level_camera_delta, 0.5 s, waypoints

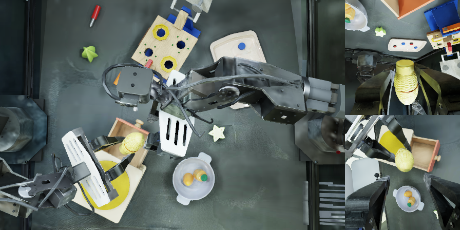R -43 538 -1, -56 77 -32, 11 46 88, 51. L -100 608 -34, 55 77 31, -50 1 86, 27. Camera 856, 0 100 6, 100 0 0

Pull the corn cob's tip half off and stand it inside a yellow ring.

R482521492499499499499 L500500501501500500473
